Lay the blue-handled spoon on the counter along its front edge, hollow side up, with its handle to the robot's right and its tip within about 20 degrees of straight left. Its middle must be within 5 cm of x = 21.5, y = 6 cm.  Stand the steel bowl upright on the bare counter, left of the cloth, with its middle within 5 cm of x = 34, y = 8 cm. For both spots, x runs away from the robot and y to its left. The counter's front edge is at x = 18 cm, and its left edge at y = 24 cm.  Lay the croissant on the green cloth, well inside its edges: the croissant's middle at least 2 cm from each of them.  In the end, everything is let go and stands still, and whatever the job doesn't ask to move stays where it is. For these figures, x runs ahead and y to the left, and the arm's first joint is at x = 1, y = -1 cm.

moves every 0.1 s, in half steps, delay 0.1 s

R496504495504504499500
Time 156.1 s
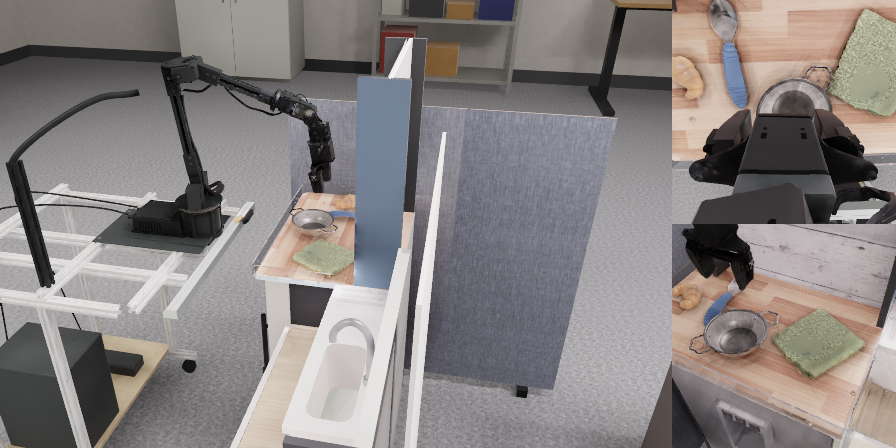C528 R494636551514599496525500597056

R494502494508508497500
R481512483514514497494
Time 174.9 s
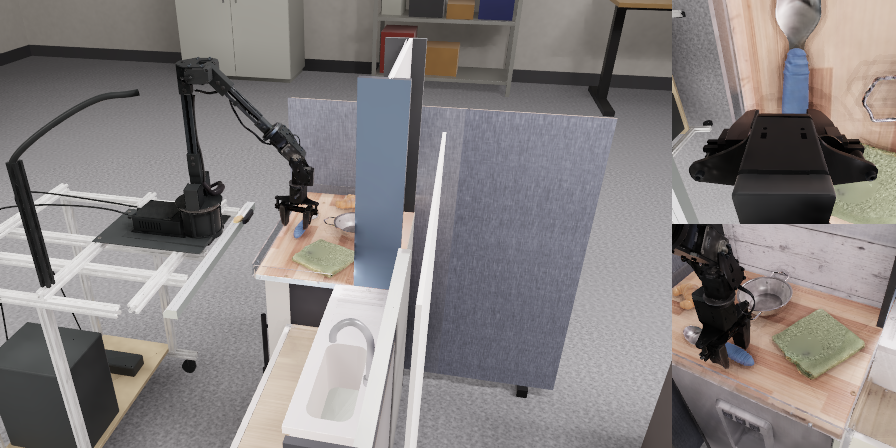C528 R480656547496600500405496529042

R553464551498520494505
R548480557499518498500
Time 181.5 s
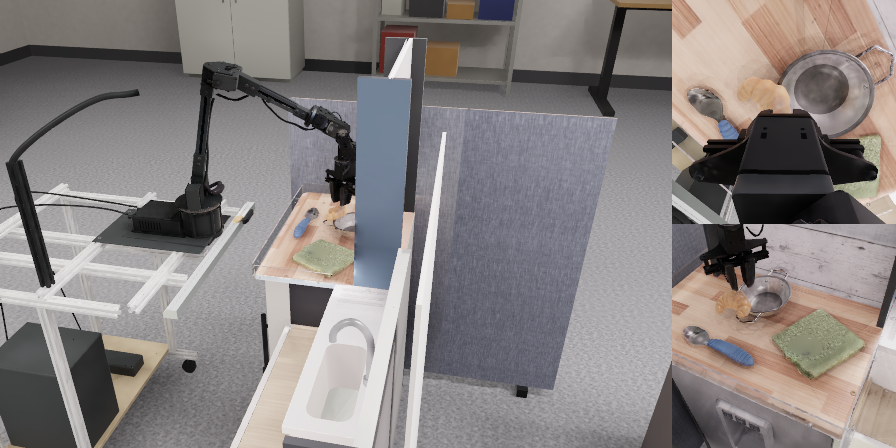C528 R504646547498600500433498575001

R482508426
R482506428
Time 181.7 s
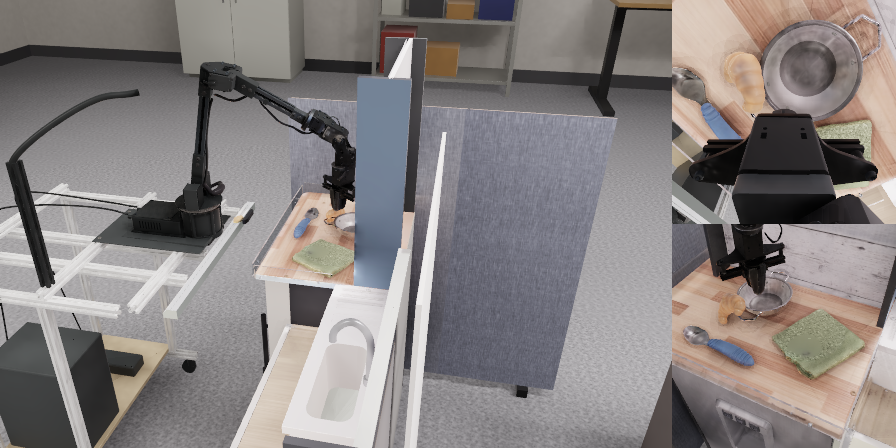C528 R502646540498600500433498574000

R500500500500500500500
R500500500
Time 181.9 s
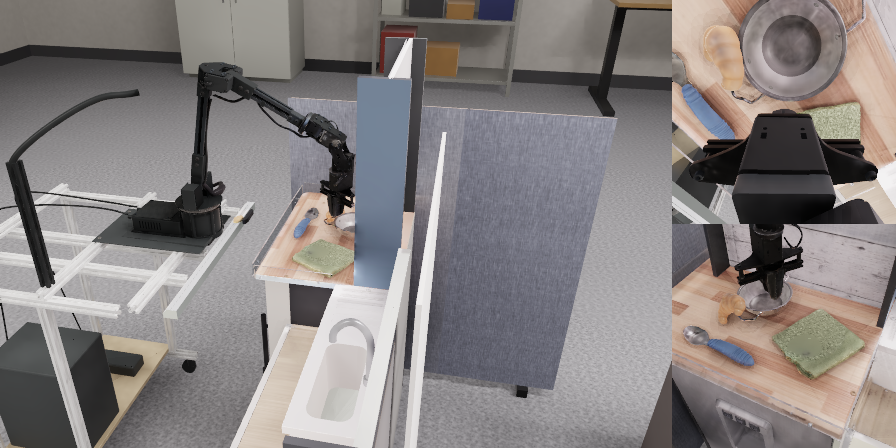C528 R501646536498600501435498576000

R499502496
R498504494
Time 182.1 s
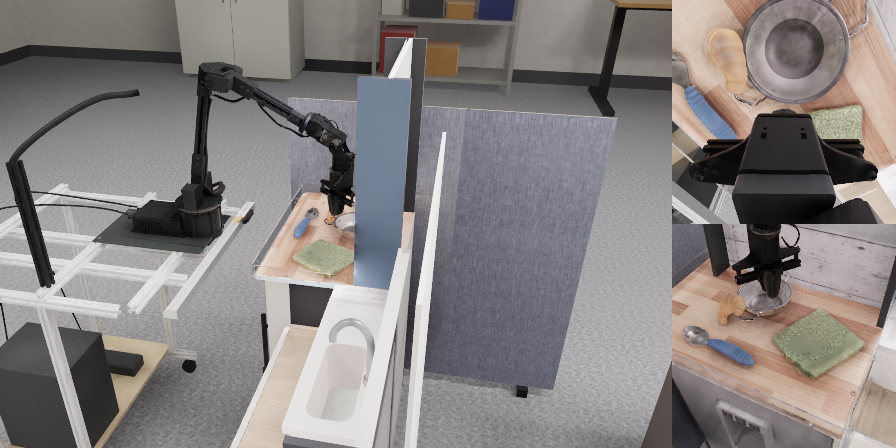C528 R502646537498600501433498574000

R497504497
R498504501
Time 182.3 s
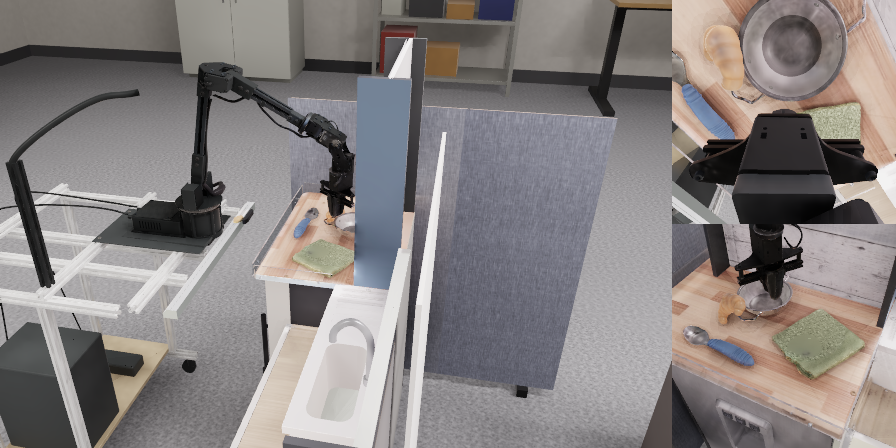C528 R501646537498600501433498574000

hold
R499502503500496500514
R498502507500490500506
R499500515500480500505
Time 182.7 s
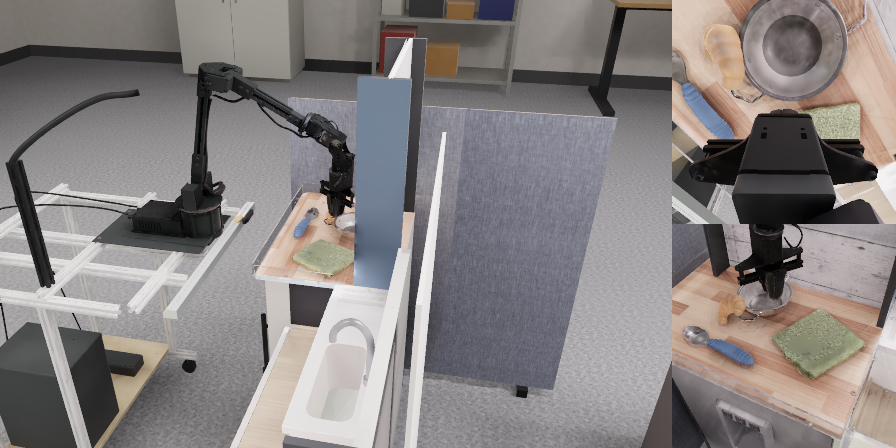C528 R502646537498600501431498572007

R498500524500470500500
R498500530500466500508
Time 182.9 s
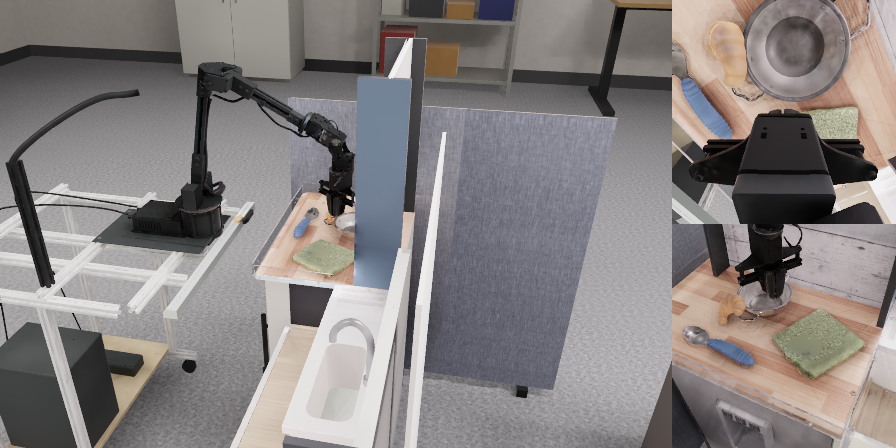C528 R502646538499600500424499565006

R498502535500462500508
R497502533501460502511
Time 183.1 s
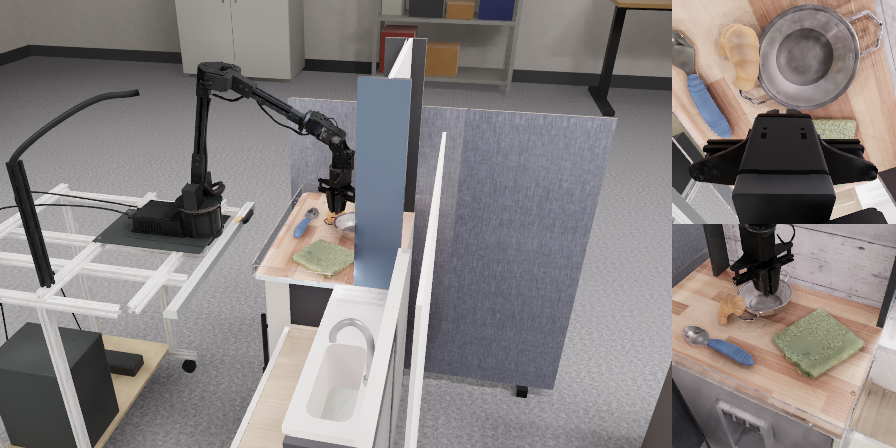C528 R502646540499600500418499558011

R497502533501462502507
R498502535500462500510
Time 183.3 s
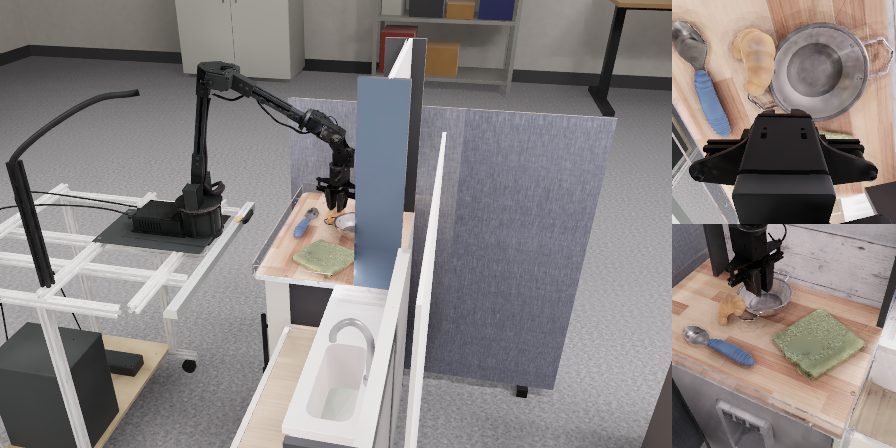C528 R502646542499600500411499545017

R496500536500462500507
R496502536499462503510
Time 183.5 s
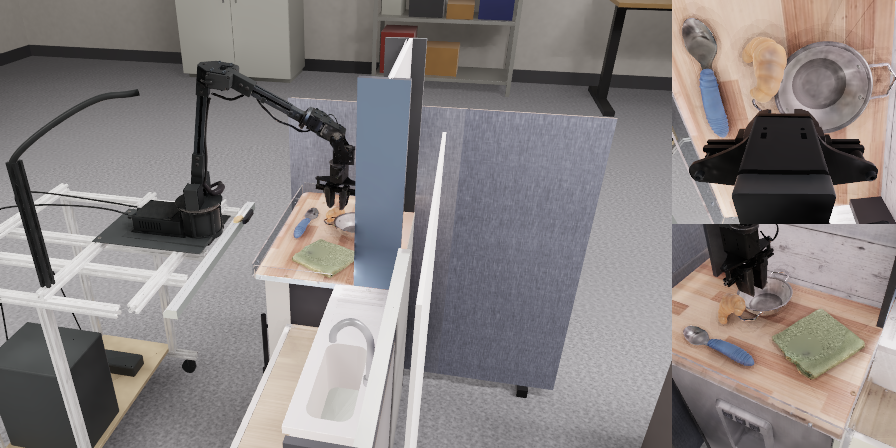C528 R502645545499600500406499533023

R495502534499460503507
R495502534500460500510
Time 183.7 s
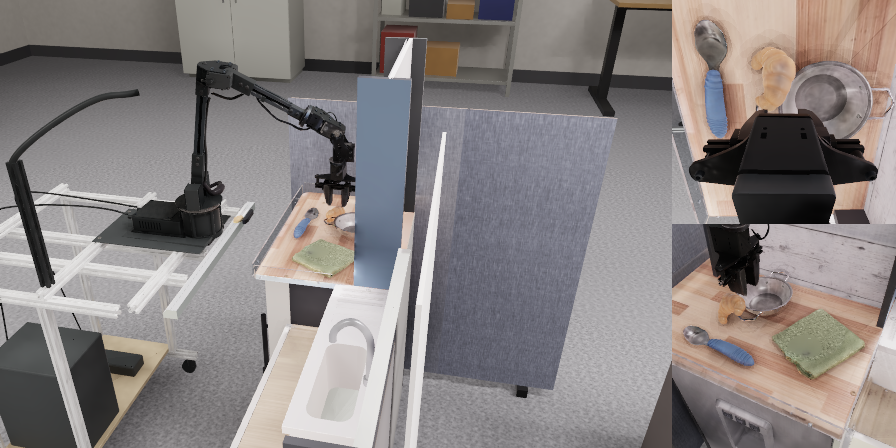C528 R503645548500600500402500520029

R497502533500462500508
R497502533498462501510
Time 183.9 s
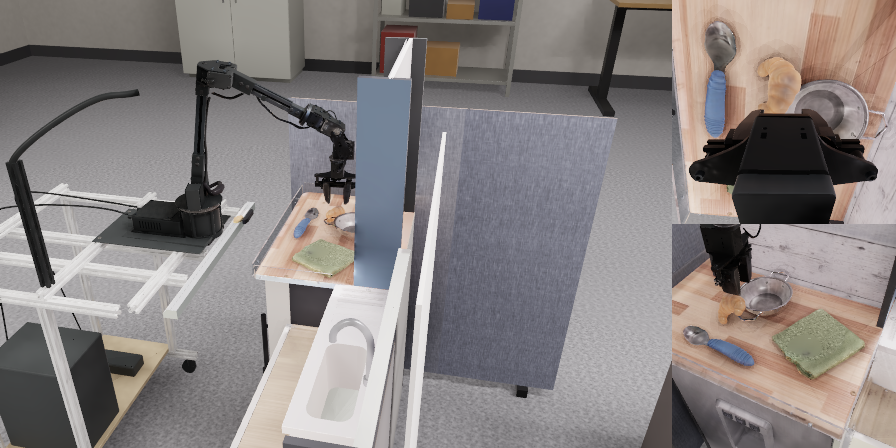C528 R503645551500600500400500506036

R495502534499462503507
R496502523499476503500
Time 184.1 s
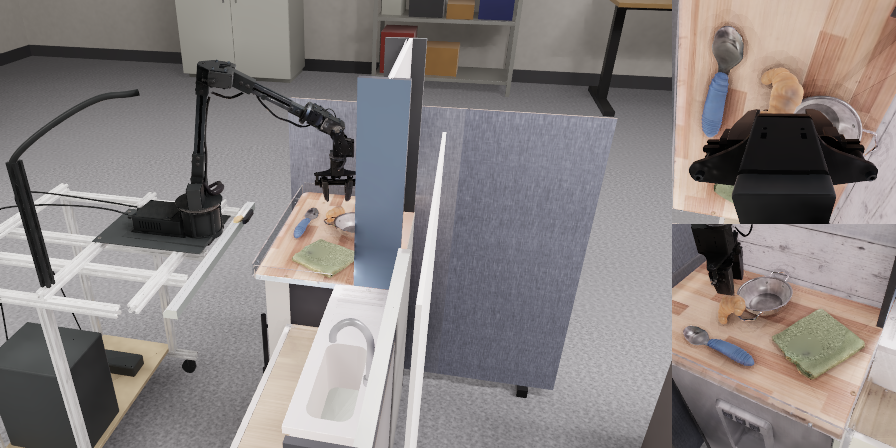C528 R503645554500600500400500492042

R496506518499480503507
R498508518498476501506
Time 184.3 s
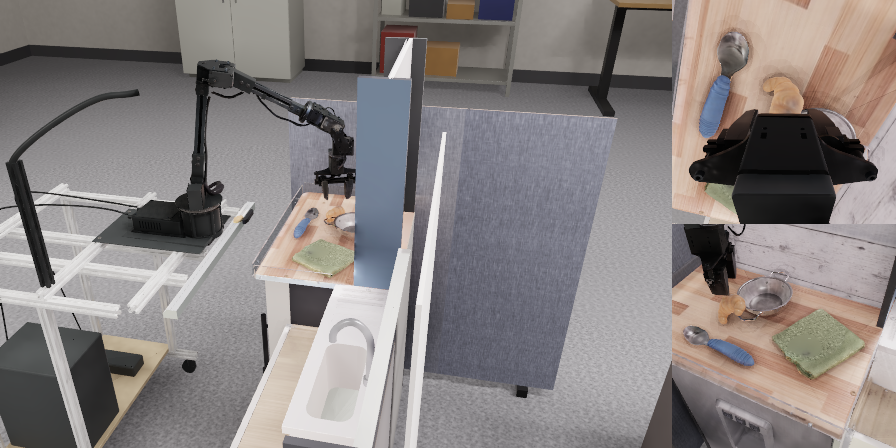C528 R502645556500600500401500484045

R498508518498480501500
R498514511499488503500
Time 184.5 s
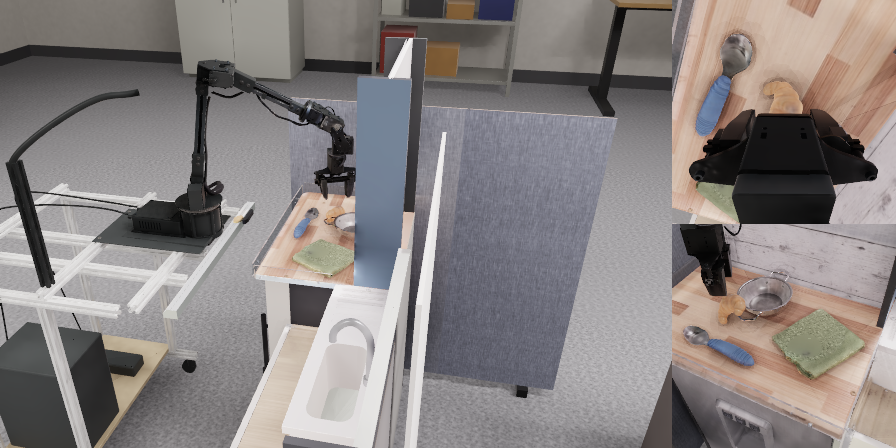C528 R502645558500600500403500477049

R498518505499492503500
R498520505
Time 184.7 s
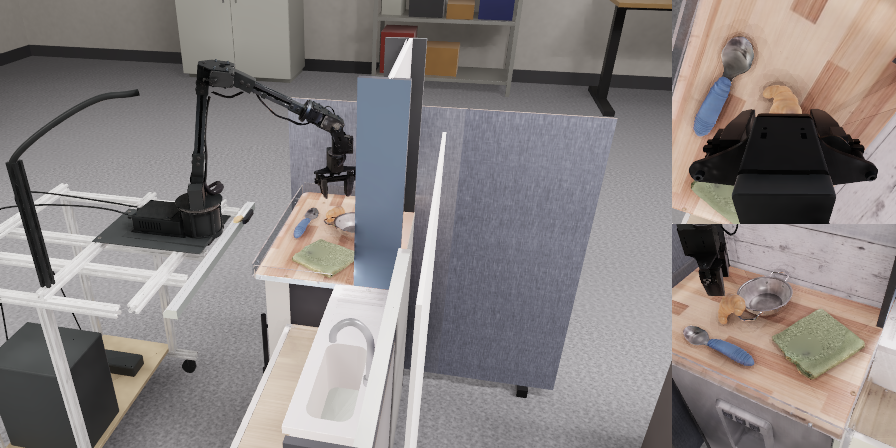C528 R502645558500600500404500473049

R498524505
R495518504
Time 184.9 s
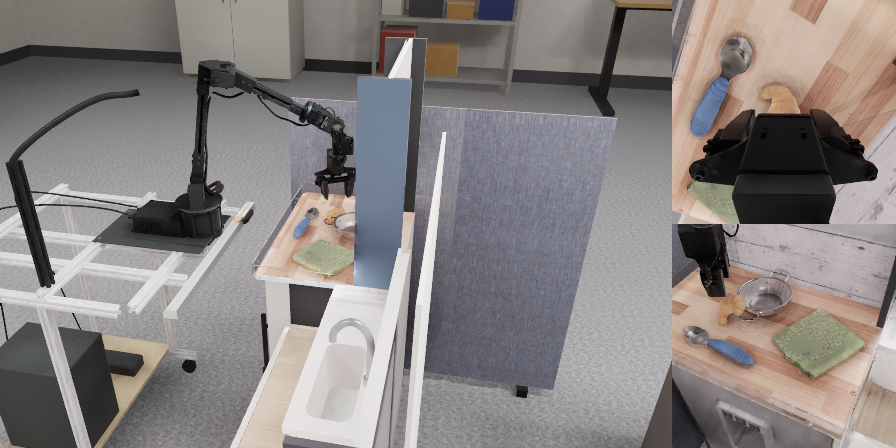C528 R503647559500600500404501473049

R494512502
R497508503
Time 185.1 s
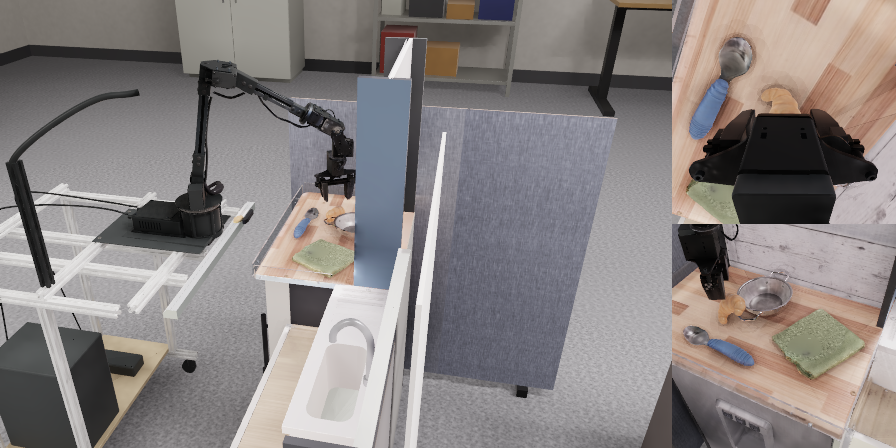C528 R502647559500600500404500473049

R497508503
R497508503
R498508501
R496506501
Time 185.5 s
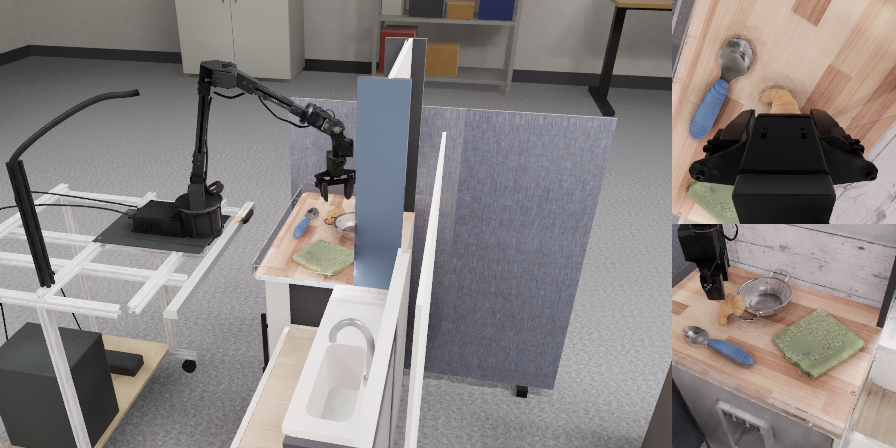C528 R502648559500600500404500472049

R498506501
hold
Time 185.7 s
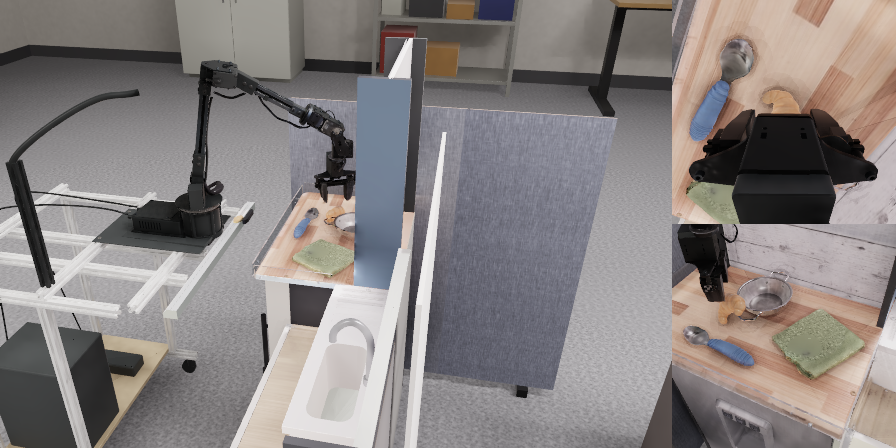C528 R502648559499600500404499472049

hold
hold
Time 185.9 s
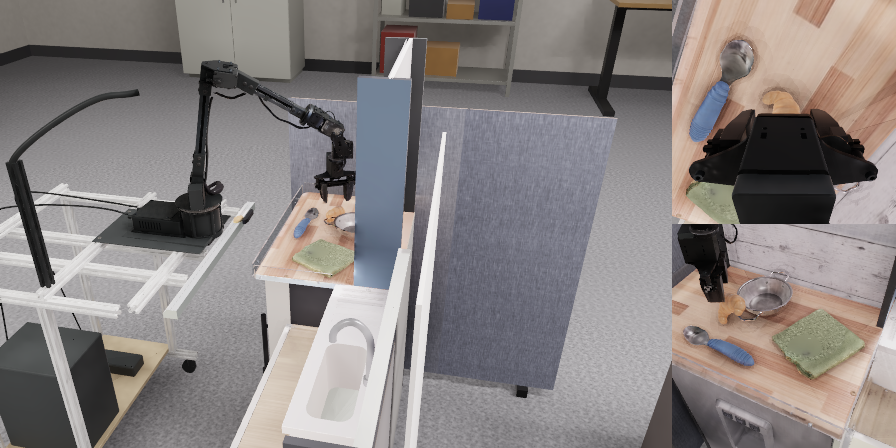C528 R502648559499600500404499472049

hold
R499510498
R501518497
R501530496
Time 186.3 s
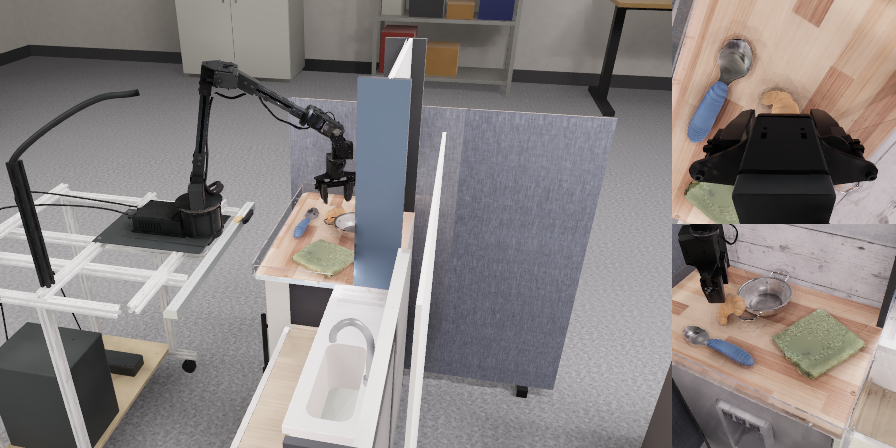C528 R502650559500600500404500472049

R500538494
R496538495
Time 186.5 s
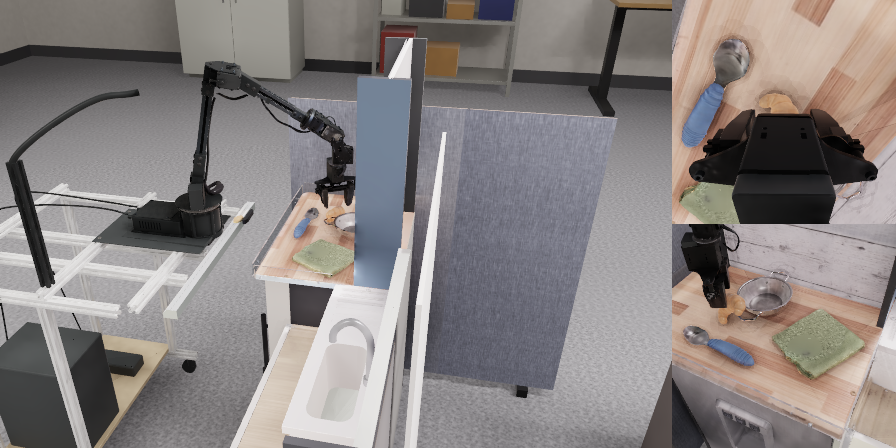C528 R502654559500600500404500472049

R497532497
R499524498
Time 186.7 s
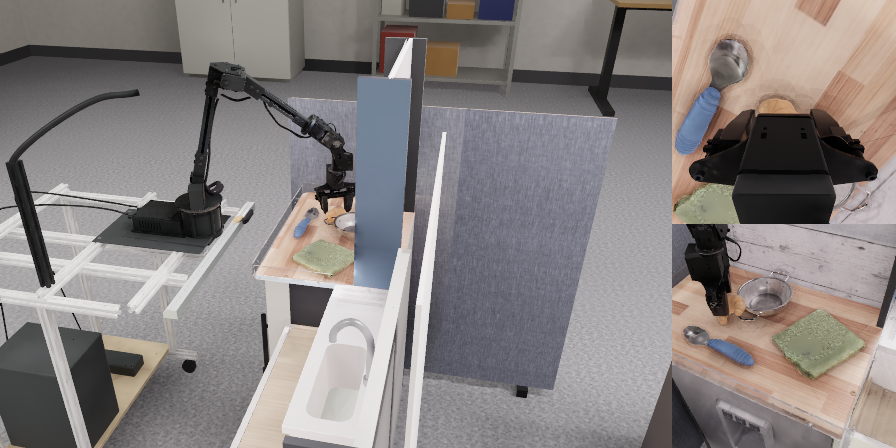C528 R502657559500600499404500472049

R499518498
R499510498502498499460
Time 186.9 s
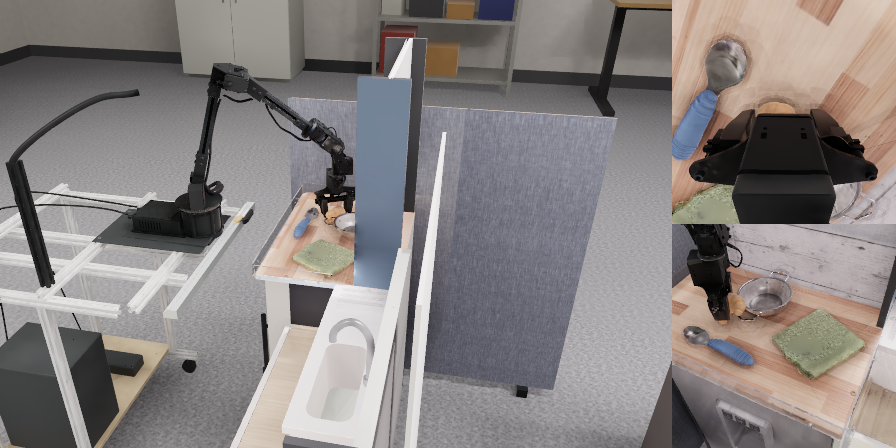C528 R502658559500600499404499472049

R500504500502500499460
R500502500501502502466
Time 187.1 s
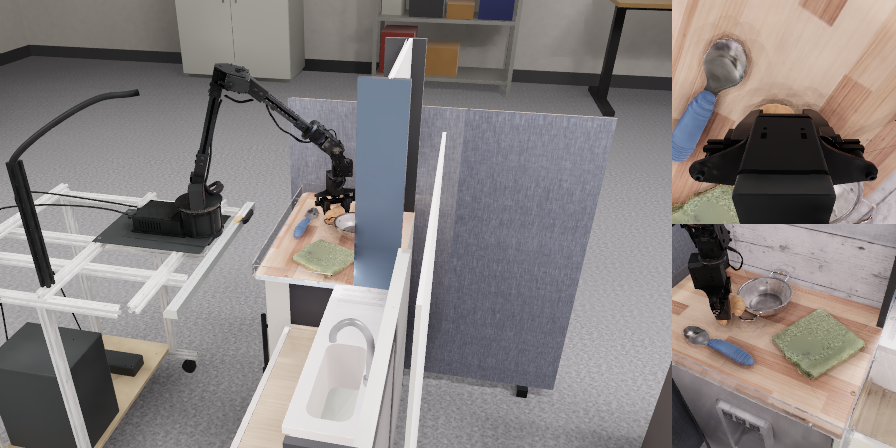C528 R502659558500600499405500470034

R500502500501502502469
R500500500502502499469
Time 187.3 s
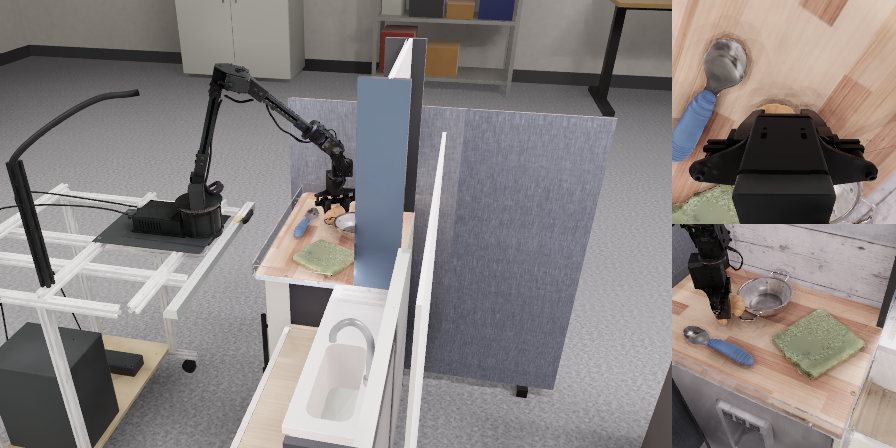C528 R502659558500600499405500470032

R500500500500502500469
R500492500
R499484498
R502470499
R500458500
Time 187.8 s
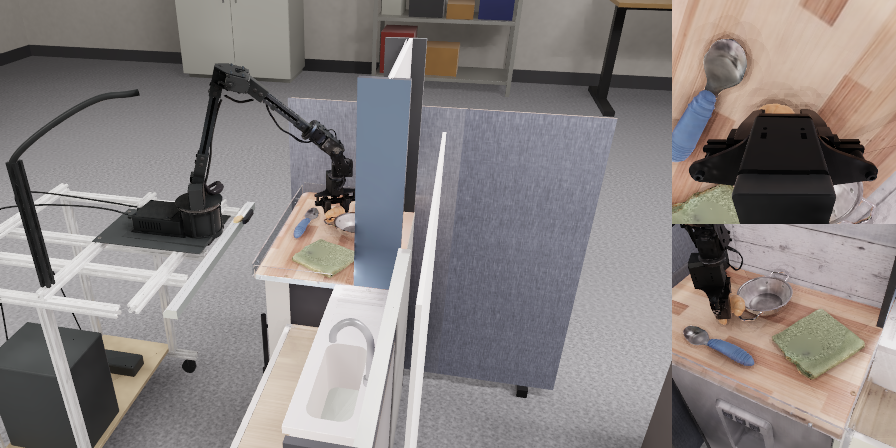C528 R502659558499600499405498470032

R503442501
R509430501
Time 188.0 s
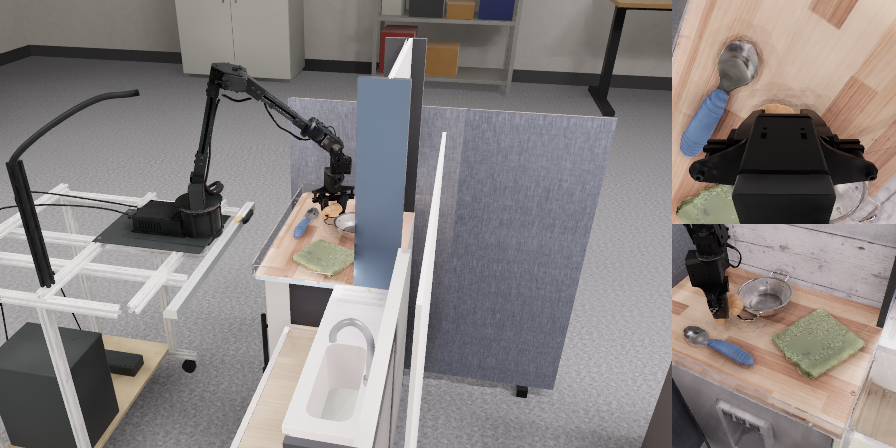C528 R500656558496600499405496470032

R511440500502500493490
R508456499
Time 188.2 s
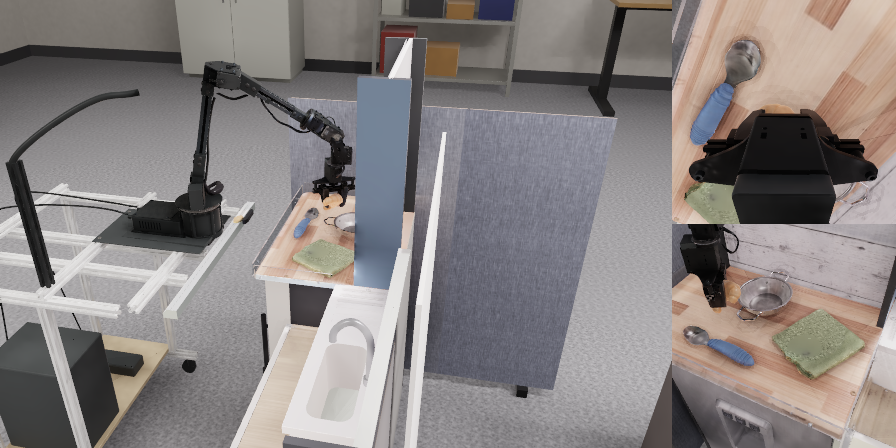C528 R501650559497600500405497470032

R504474499
R506484498
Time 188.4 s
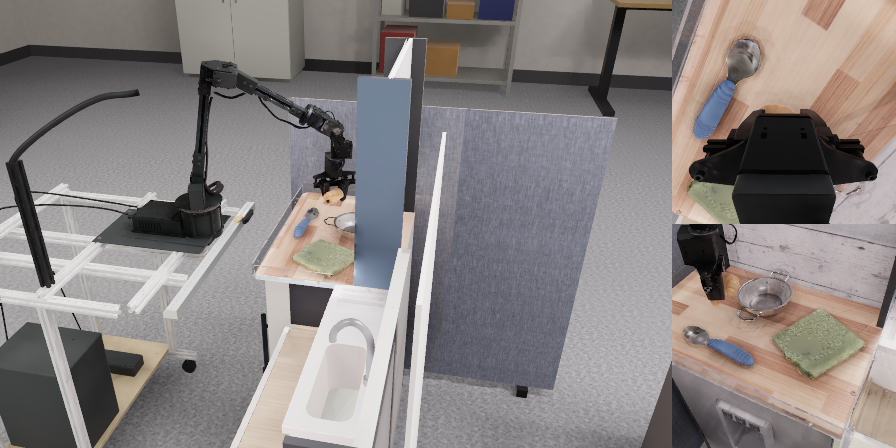C528 R501648559498600500405498469032

R504486499
R504488499
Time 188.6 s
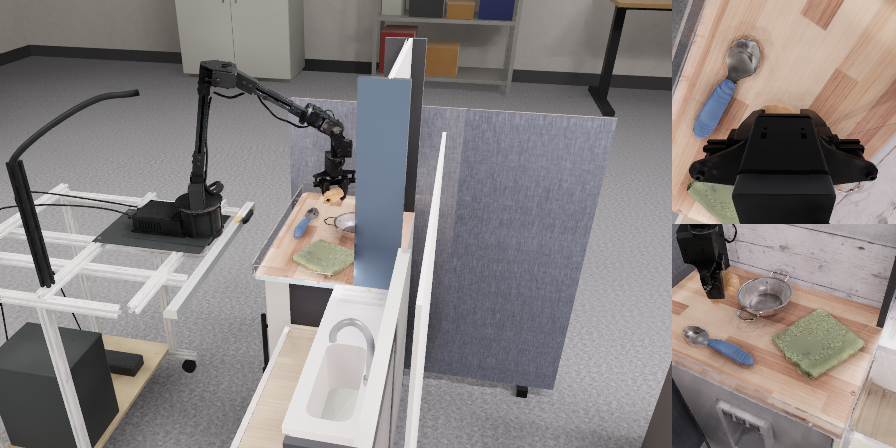C528 R501648559498600500405498469032

R506488498
R504488499
R504490499
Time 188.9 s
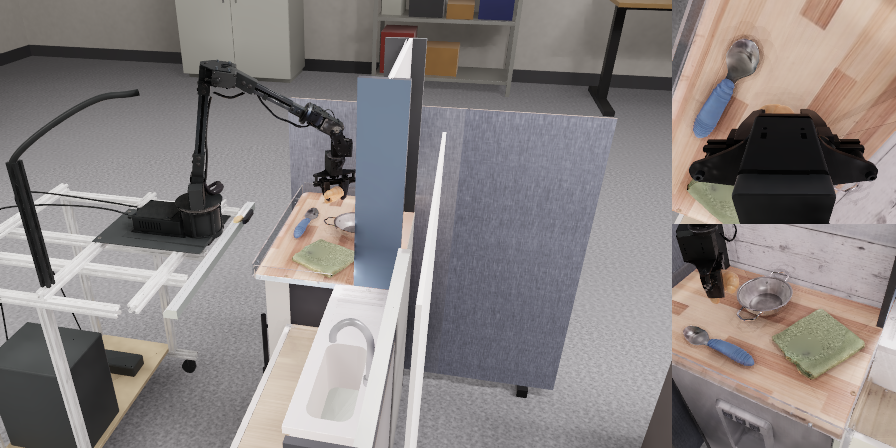C528 R501647559498600500405498469032

R502494499
hold
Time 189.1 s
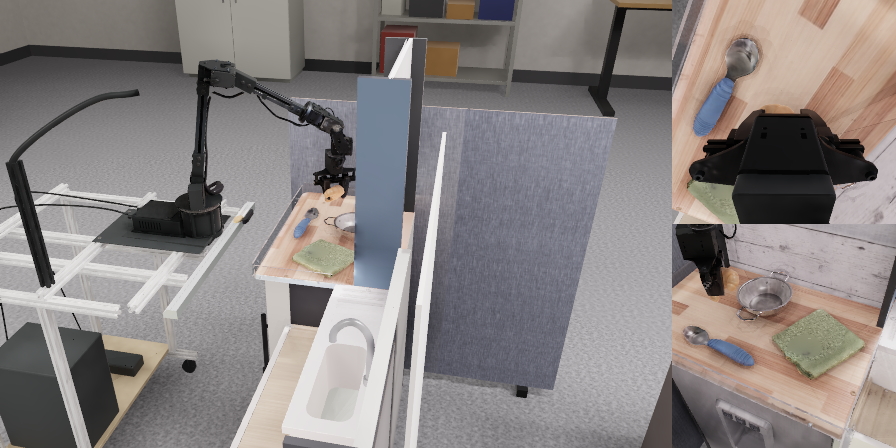C528 R502646559499600500405499470032

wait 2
R499500492503504501490
R498500482506506500490
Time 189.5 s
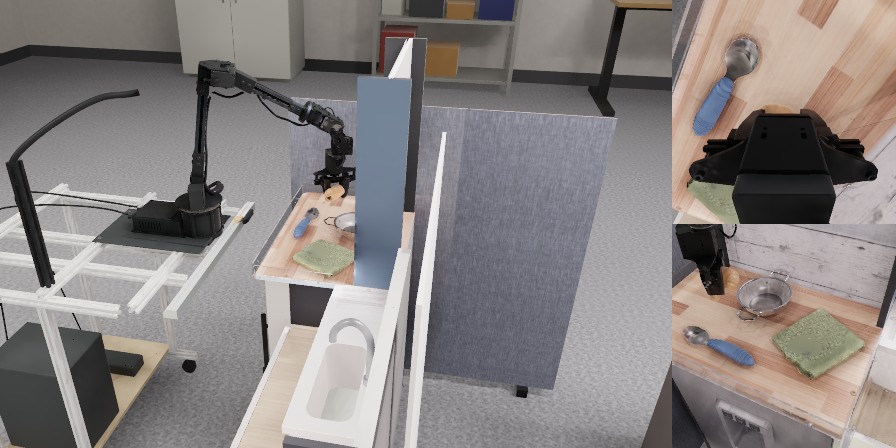C528 R502646559499600500405499470032

R496500461516514498490
R492502443523520500490
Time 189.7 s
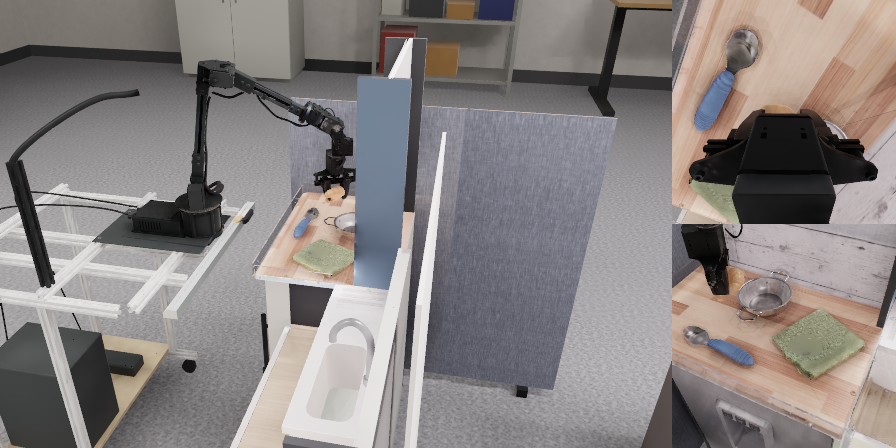C528 R502645555500600504404501473032

R489504429526526501490
R485508424529528502490
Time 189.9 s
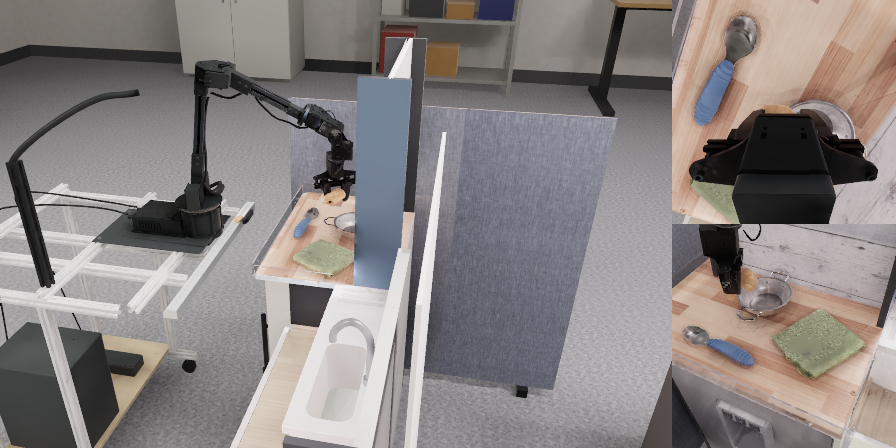C528 R502645550501599511402503478032

R488508449520520501490
R488508449518520504490
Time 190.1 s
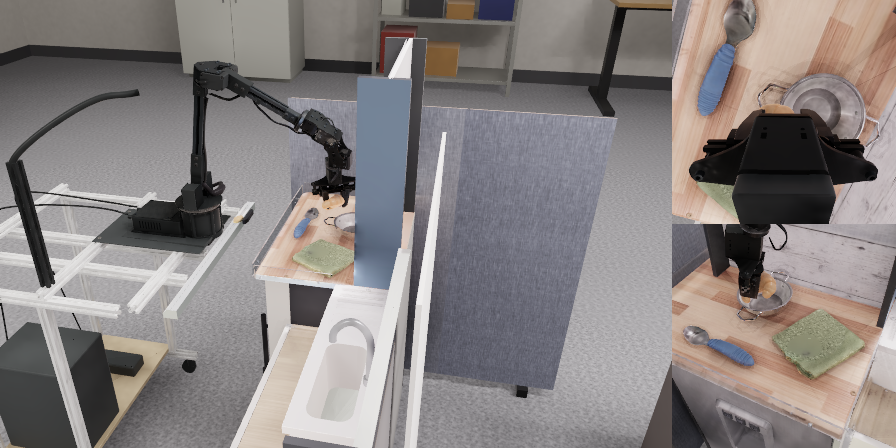C528 R501645542504598519401506489032

R486508443528522507490
R491508457519518506490
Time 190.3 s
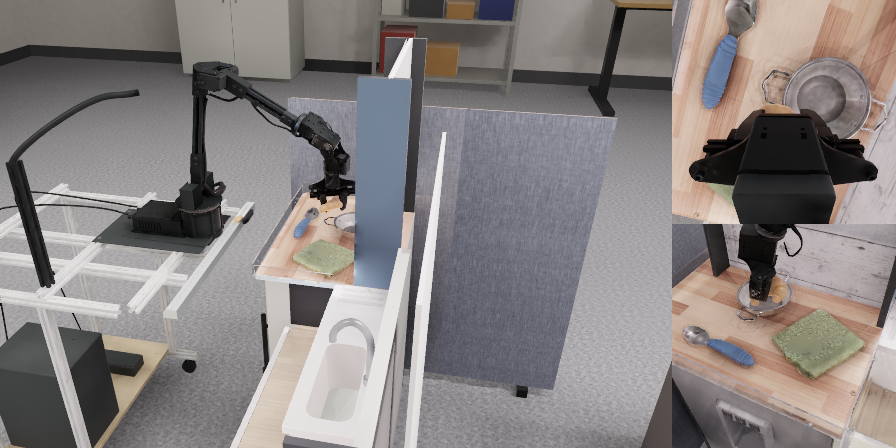C528 R499645538502596528400504494032

R494510449518518504490
R494508443527520505490
